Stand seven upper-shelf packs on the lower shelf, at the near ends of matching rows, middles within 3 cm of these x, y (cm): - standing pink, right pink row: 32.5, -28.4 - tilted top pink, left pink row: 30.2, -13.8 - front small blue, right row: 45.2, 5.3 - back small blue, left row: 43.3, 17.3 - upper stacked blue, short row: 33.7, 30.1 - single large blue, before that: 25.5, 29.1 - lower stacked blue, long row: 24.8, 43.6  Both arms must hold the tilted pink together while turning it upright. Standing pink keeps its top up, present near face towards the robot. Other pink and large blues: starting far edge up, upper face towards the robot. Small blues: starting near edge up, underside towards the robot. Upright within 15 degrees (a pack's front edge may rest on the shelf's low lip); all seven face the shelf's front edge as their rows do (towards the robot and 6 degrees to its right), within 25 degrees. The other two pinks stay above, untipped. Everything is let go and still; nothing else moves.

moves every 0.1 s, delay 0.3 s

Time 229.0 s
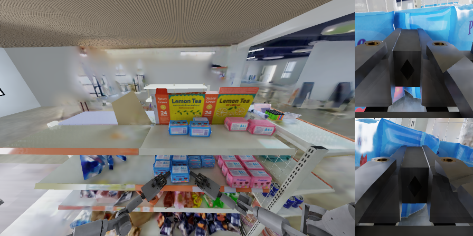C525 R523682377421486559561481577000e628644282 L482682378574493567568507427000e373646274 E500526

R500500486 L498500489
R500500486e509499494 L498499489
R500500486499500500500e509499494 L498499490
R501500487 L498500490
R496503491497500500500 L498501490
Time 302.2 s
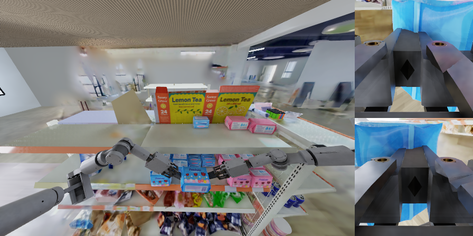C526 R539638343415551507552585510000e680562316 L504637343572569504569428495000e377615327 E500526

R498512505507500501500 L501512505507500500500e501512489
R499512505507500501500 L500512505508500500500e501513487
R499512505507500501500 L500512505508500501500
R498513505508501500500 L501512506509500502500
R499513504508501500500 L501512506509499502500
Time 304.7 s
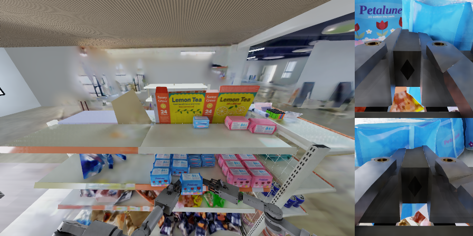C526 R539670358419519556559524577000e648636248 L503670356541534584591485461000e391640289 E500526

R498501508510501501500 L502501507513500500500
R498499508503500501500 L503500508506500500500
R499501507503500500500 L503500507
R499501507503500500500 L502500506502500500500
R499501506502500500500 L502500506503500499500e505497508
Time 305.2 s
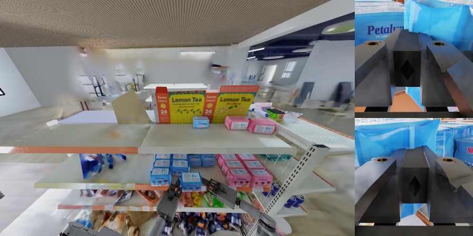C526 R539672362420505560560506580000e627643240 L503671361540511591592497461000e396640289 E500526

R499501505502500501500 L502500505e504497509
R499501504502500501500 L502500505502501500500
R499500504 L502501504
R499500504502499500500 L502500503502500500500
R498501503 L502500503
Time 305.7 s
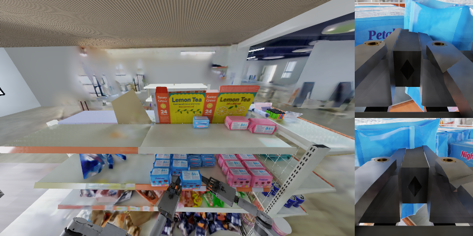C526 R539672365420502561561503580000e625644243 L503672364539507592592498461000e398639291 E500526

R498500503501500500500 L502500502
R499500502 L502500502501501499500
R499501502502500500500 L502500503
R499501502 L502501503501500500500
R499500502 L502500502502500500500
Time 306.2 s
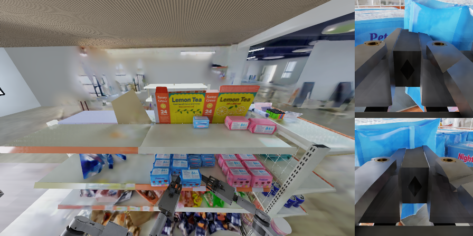C526 R539672367420501560560501580000e623645246 L503672366539505592592499461000e399639292 E500526

R499500502501500500500 L502500502
R499501502 L502500502
R498501503502499500500 L502500502
R499500503 L501500502501501499500
R499499503 L502500502502501499500
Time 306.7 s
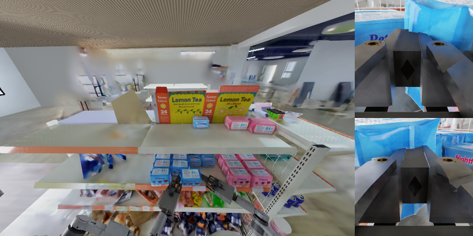C526 R539673369421500561561500579000e622645247 L503672368539503592592500461000e400638293 E500526

L502500501
hold
hold
hold
hold
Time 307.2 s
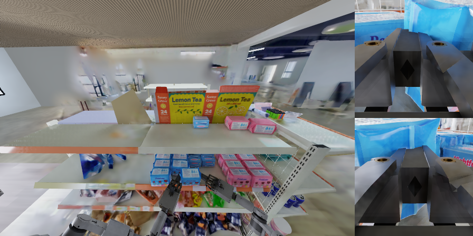C526 R539673370420499560560498580000e621645249 L503672369539501592592500461000e401638293 E500526

L502500499
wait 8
R498507500499500500500 L501506501498500500500
R498513502497500500500 L502511502496500500500
R499514502495500500500 L502513502495500500500
R499513502495500500500 L501513502495501500500
R500508501 L496508501
R502503499 L490502499
R503501498 L487501499
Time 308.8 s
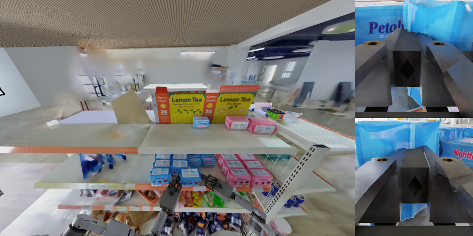C526 R539677372421501561561502579000e621645250 L503677370539507592592497461000e400638293 E500526

R502501499 L491499494
L496499488
L498498486
L498498487
R501500500 L498499486e500501498
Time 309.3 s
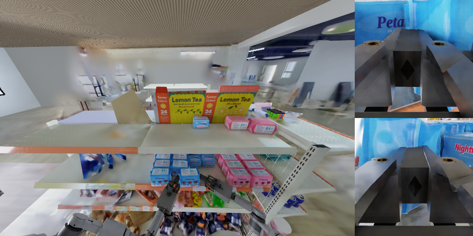C526 R538677371420501560560502580000e621645251 L500677368541508591591497459000e396638294 E500526

L498499486e500501499
L498498487
L498499487
R499501500 L498499487
R497500500 L498498486
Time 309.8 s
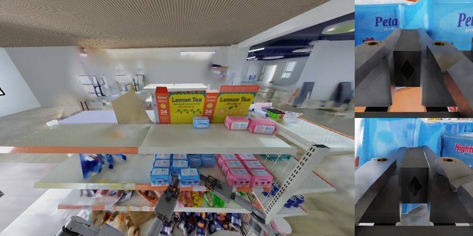C526 R538677371420501560560502580000e621645251 L499675360541507591591497459000e394639291 E500526

R492500500 L499499491
R488501500 L500500496
R486501500 L500499497
R486500500 L500499497
R486500500 L500499497
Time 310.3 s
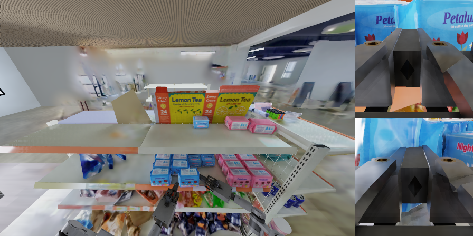C526 R536677371420502560560503580000e620646251 L498674355541508591591497459000e393640289 E500526

R486501500 L500500497
R486500500 L500500498
R486500500 L500499498
R486500500 L500499498
R486500500 L501499498
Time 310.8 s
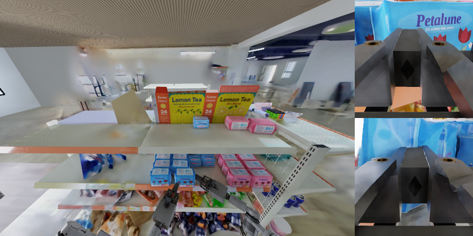C526 R529677371420502560560503580000e615646251 L498674354541508591591497459000e393640288 E500526

R487501500 L500500498
R488501500 L500500498
R499500498 L500500497
R510499497 L500499496
R509499492499500500500 L498499492
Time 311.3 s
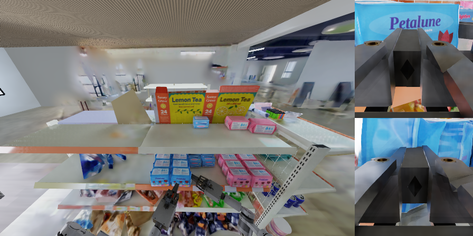C526 R522678371420502560560503580000e612646251 L498673353541508591591497459000e393641288 E500526

R506498488497500500500 L497498489
R504498487 L496498488
R504498487498500499500 L496498487
R504498487497500499500 L496498488
R505498486497500499500 L496498488
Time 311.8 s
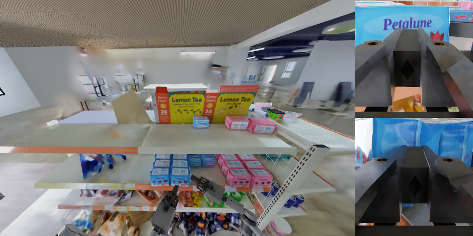C526 R525676367420503560560505580000e615646247 L497672348541508591591497459000e392641286 E500526

R505498486497500500500 L496498487500499500500
R504498488497501500500 L496498488
R502500493 L498500493e501500501
R504499495496500500500 L496499496e500500503
R506496495494500500500 L494498496
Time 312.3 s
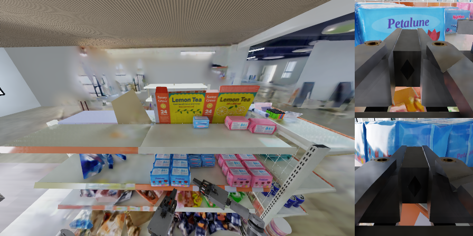C526 R527674360420506560561510579000e620644241 L495671342540508591592497460000e390642283 E500526

R506496494494500499500 L494498497
R506497495494501499500 L495499497
R505499496496501499500 L496499497501499500500
R504499497497500499500 L496499498
R504498497496500500500 L496498498
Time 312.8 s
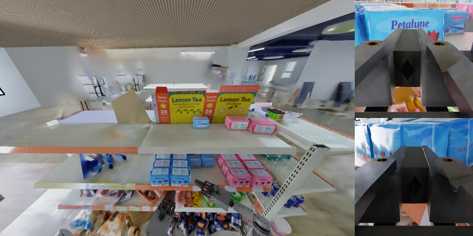C526 R530673358421513560561518577000e628642239 L492670340540508591592497460000e389642283 E500526

R504498496496500500500 L496499498
R504498496496500499500 L497499497
R504499497497500499500 L497499497
R503499498497500499500 L497500498
R502499498497500500500 L498500499
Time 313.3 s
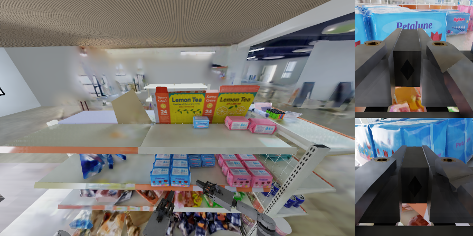C526 R532671356421518559562524575000e636640239 L491669339539507592592497461000e388642282 E500526

R503499498498500500500e508497502 L498499499
R502499499 L498499499
R502500498499500499500 L498500499
R502500498498500499500 L498500498
R502499499498500500500 L498499498
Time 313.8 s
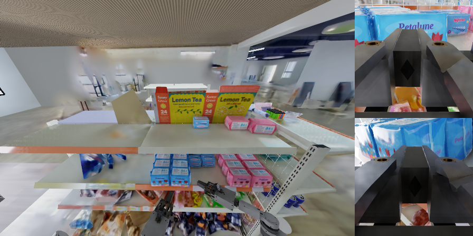C526 R533670355421520558562527574000e643638242 L489668338539507592592497461000e386642282 E500526

R502499498498500500500
R502499498498501500500 L498500499500499500500
R502499498498500499500 L498500498
R502499498497500499500e516494512 L498500499
R503499498 L498499499
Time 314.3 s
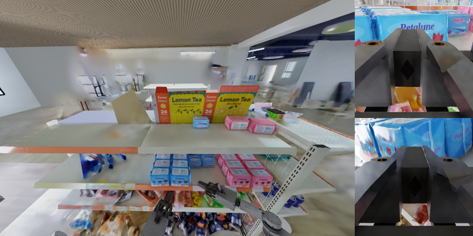C526 R534670354422523558562530572000e648636244 L488668337539507592592497461000e386642281 E500526

R502500499499500499500 L498499499
R501500500e509496508
hold
hold
hold
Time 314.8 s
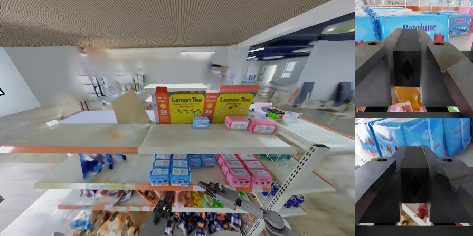C526 R535670353422526557563533571000e654634247 L487668337539507592592497461000e385642281 E500526

hold
R502500497500500500540 L498499497500500500540
R504499494500500501540 L496499494500500500540
R504498493500500500540 L496499493500500500540
R504499495500500500540 L496499494500500500540
R503499494500500500533 L497499495500500500534
R503498496500500500522 L497499496500500500522
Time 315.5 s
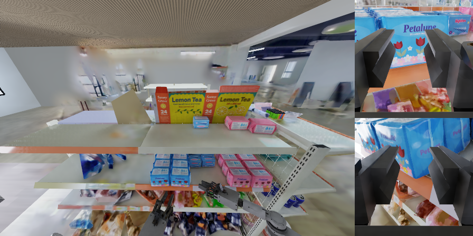C526 R536669351422526557563533570041e655633246 L486667335539507592592497461040e384642280 E500526

R503499497500500500508 L497499496500500500508
R503500496 L498499496
R502500497 L498500497
R502499497 L498500497
R502499497 L498499497
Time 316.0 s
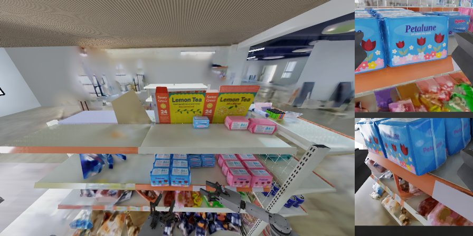C526 R538668348422526557563533571074e656632243 L485666333539507592592497461073e383643279 E500526

R502500498 L498499498
R502500498 L498500498
R502499497 L499500497
R502499497 L499500497
R502500498 L498499497
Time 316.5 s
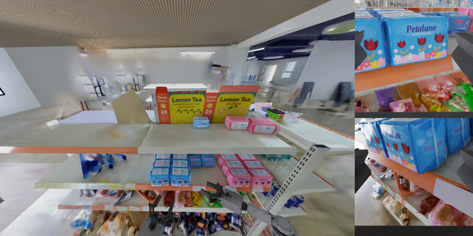C526 R539668347422526557563533570074e656631241 L484666331539507592592497461073e382643278 E500526

R502500498 L498499497
R502500497 L499500497
R502500497 L498500498
R501500498 L498500498
hold
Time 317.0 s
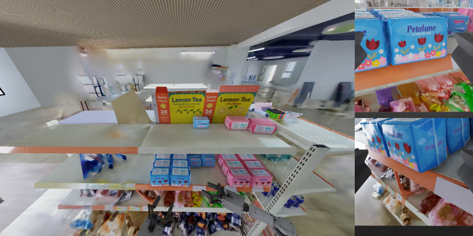C526 R539667346422526557563533570074e657631240 L483665330539507592592497461073e381643277 E500526

hold
hold
hold
hold
hold
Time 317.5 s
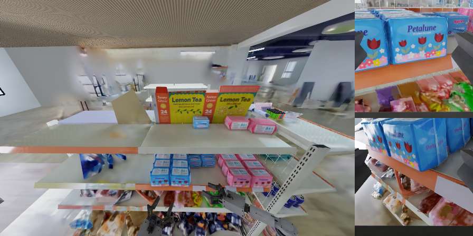C526 R540667345422526557563533570074e657630239 L482665329539507592592497461073e381643277 E500526

hold
hold
hold
hold
hold
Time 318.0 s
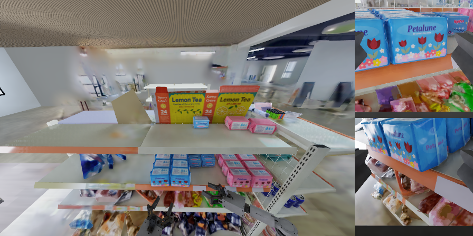C526 R540667345422526557563533570074e657630239 L482665329539507592592497461073e381643277 E500526

hold
hold
hold
hold
hold
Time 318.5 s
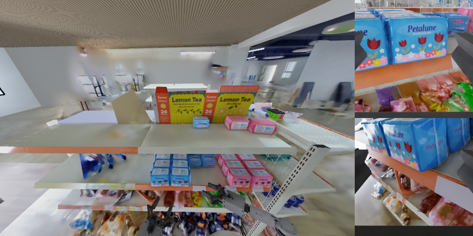C526 R540667345422526557563533570074e657630239 L482665329539507592592497461073e381643277 E500526

done
